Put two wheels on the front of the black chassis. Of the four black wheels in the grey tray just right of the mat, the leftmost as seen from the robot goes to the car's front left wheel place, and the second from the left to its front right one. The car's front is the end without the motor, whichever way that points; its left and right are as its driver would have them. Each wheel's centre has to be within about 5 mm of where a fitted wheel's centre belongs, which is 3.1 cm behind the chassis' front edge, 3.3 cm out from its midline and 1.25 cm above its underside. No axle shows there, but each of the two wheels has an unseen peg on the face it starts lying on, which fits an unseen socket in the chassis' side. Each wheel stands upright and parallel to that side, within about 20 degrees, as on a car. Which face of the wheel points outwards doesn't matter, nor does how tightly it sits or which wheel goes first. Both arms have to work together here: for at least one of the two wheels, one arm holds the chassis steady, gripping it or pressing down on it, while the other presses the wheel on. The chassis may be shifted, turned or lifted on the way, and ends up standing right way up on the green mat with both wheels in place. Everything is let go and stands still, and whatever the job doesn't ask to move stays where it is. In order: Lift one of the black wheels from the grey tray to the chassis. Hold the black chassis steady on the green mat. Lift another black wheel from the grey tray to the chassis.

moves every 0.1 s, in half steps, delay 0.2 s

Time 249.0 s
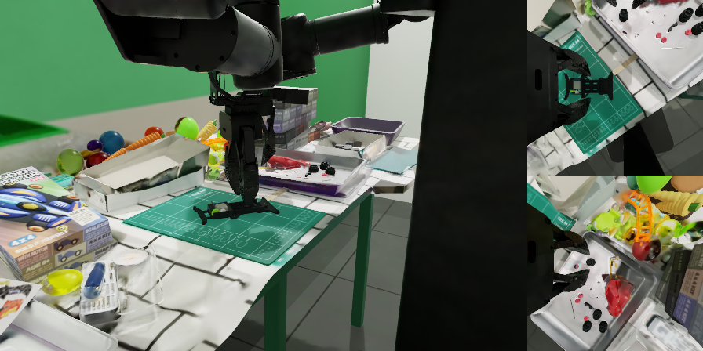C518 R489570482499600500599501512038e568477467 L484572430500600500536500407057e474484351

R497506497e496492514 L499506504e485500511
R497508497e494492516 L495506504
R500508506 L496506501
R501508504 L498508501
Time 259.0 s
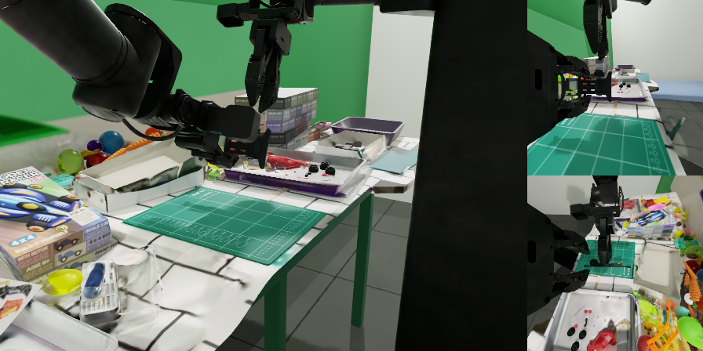C518 R492531449482591462539542582039e576462488 L483548450540542582482591462041e441465333

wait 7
R501506504e502500501
R507518510506498500500e503496503
R518538524512494498500e505490509
R527552534515490500500e506486513
R538564549520488498500e508482514
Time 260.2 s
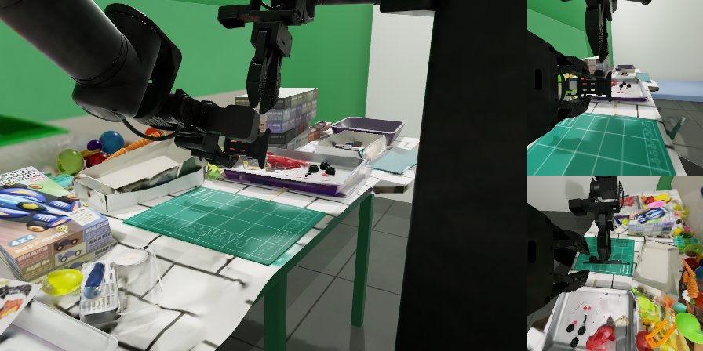C518 R492533451482592465538540584039e577461489 L483548450539542582482591462041e441465333

R550572560522486496500e509480516
R558574566524482495500e510478518
R565572578525480492500e512476519
R573566582522480491500e512476517
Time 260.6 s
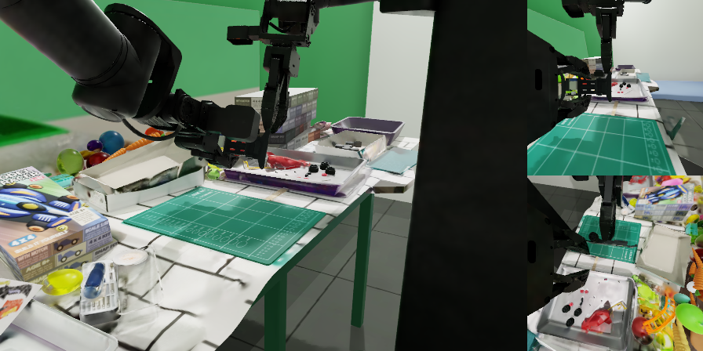C518 R500547462485596477529526592039e578457492 L483548450539542582482591462041e441465333

R576558586520480490500e513476517
R577548583519480488500e513476515
R571538577515482489500e512480513
R561528565512484490500e511482509
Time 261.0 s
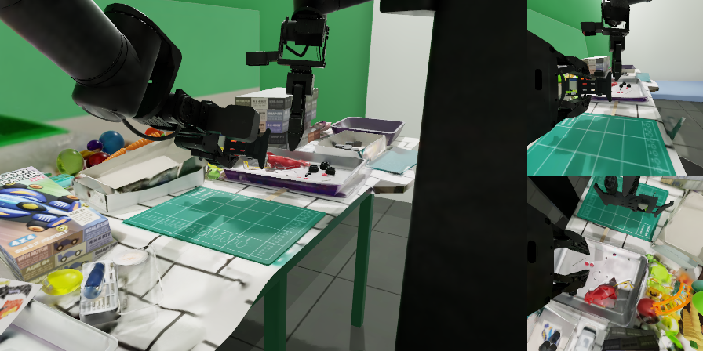C518 R514560479493599491516510598039e581453495 L483548450539542582482591462041e441465333

R550520550510490491500e509486508
R531512528507494494500e506492505
R514506511e504496501
R504502501
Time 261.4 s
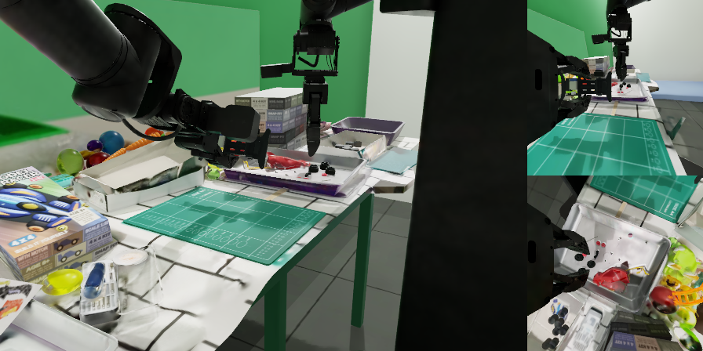C518 R524565491499600500506500600039e582450497 L483548450539542582482591462041e441465333

R504502499
R504502499
R504502499
hold
hold
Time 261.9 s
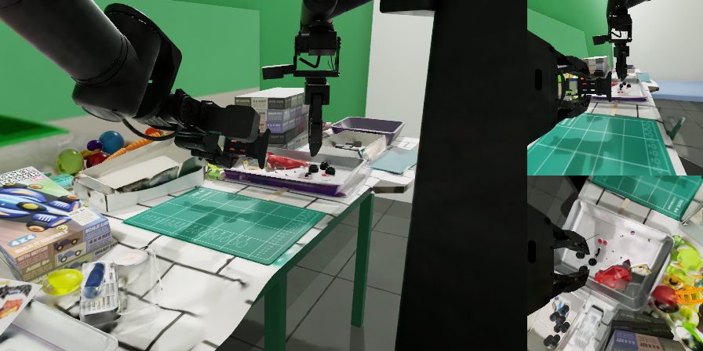C518 R525565491500600500506500600039e583449497 L483548450539542582482591462041e441465333

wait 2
R500504500 L500500500490490482490
R500508500500504500500 L500500500481480464490
R498510499 L504502499479478458490
R496510495499504502500 L506502498481480458490
R494510495 L503502497480478456490
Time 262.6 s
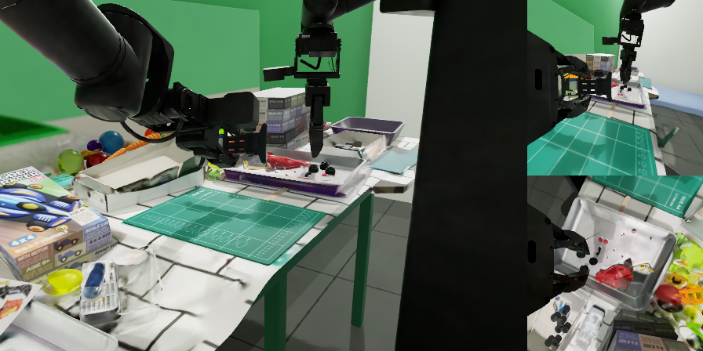C518 R526567492501600500507499600039e583450497 L482548450539543582507587451042e442465332

R498510499500504500500 L501502498477474453490
R498510499 L506502498477474451490
R494508495 L506502498483482463490
R495508497 L503502497478478456490
